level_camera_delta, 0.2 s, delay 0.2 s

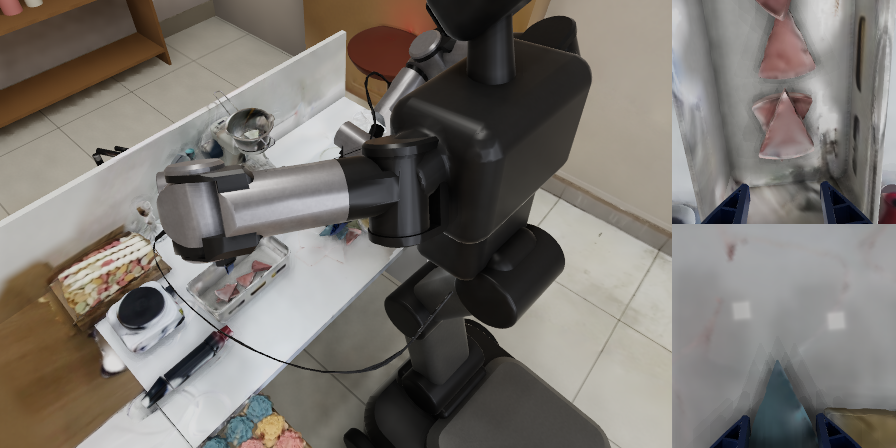R -12 986 795, -29 95 -8, -33 -2 94, 32. L -267 890 598, 0 100 0, 74 -1 -67, 34. Camera 1011, 0 77 63, 100 0 0

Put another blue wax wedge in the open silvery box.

R516460504503500490493 L500500500500500500501
